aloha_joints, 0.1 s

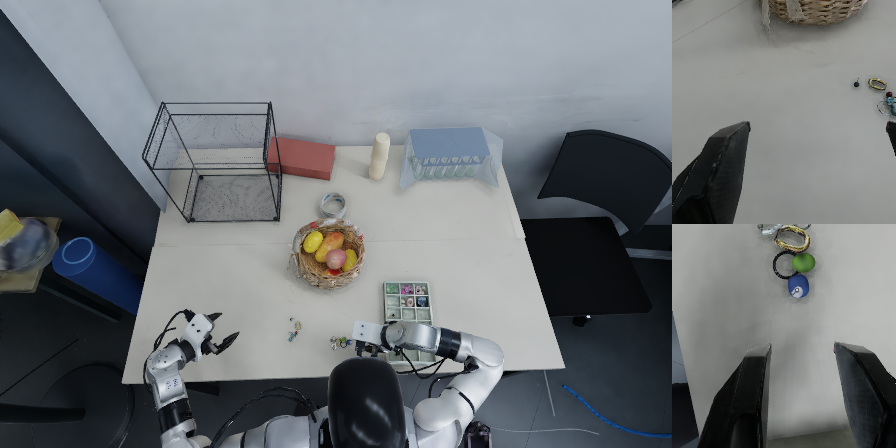R joints -66 -61 58 -33 69 62 8, 209 -45 52, 10 46 -88, 98 -22 -1, 29. L joints 12 75 30 13 -48 12 -71, 249 303 144, 61 -61 -50, -70 -71 1, 63. Camera 23 56 1056, 48 -3 -88, -4 -100 1
[0.217, 1.314, 0.518, 0.234, -0.845, 0.203, -1.235, 0.77, -1.155, -1.070, 1.007, -0.584, 1.204, 1.085, 0.146, 0.35]

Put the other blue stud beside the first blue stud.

[0.217, 1.314, 0.518, 0.234, -0.845, 0.203, -1.235, 0.78, -1.157, -1.019, 0.992, -0.555, 1.251, 1.104, 0.079, 0.37]
